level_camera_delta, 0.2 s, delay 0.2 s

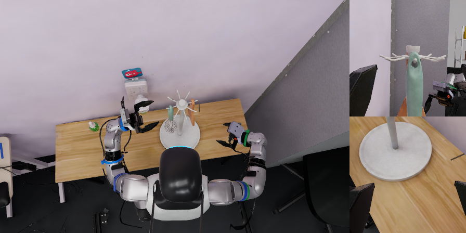R 213 1078 304, -76 56 34, 42 1 91, 80. L -79 846 317, 89 -39 24, 26 -1 -97, 79. Camera 1249, 0 94 34, 100 0 0

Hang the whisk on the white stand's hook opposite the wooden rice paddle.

R500500500 L499499500500500500501
